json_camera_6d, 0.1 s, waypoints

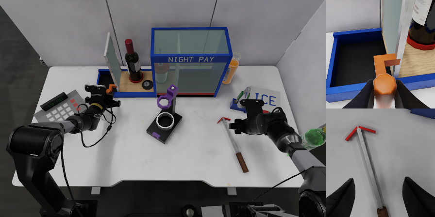R 307 71 791, 1 14 99, 100 2 -1, 52. L -239 -65 906, 14 -51 85, 99 13 -8, 21. Camera 855, -1 -47 -88
{"right": {"position": [0.307, 0.071, 0.791], "rotation": [0.018, -0.990, 0.142, 1.000, 0.016, -0.010], "gripper": 0.052}, "left": {"position": [-0.239, -0.065, 0.906], "rotation": [0.065, -0.848, -0.526, 0.988, 0.127, -0.083], "gripper": 0.021}}

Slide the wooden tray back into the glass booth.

{"right": {"position": [0.307, 0.071, 0.790], "rotation": [0.023, -0.989, 0.146, 1.000, 0.022, -0.012], "gripper": 0.052}, "left": {"position": [-0.170, -0.066, 0.905], "rotation": [0.117, -0.833, -0.540, 0.963, 0.228, -0.143], "gripper": 0.016}}
